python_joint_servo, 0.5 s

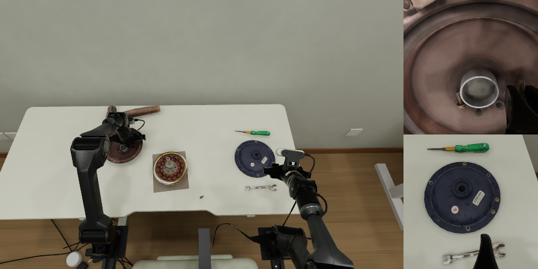R joints -7 56 -23 4 21 -5, 245 -332 212, 62 -5 -78, -9 -100 -1, 57. L joints 2 131 -88 1 51 -6, 420 315 31, -4 0 -100, 10 -100 -1, 10. Camera -100 -20 1048, 50 -1 -87, 1 -100 1
right.servo_j([-0.117, 0.980, -0.394, 0.075, 0.367, -0.081])
right.gripper.move(0.057)
left.servo_j([0.029, 2.285, -1.533, 0.022, 0.889, -0.107])
left.gripper.move(0.010)

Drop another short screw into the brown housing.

right.gripper.move(0.058)
left.servo_j([0.027, 2.285, -1.536, 0.023, 0.889, -0.109])
left.gripper.move(0.024)
